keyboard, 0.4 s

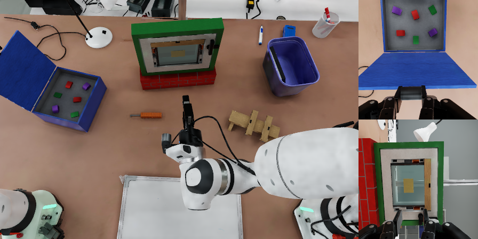R 28 695 354, -10 0 100, 0 -100 0, 38. L -610 601 492, 0 100 -1, -26 -1 -97, 33. Camera 927, 1 93 38, 100 -1 0

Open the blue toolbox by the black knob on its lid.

L> d1 s2 k1 z13
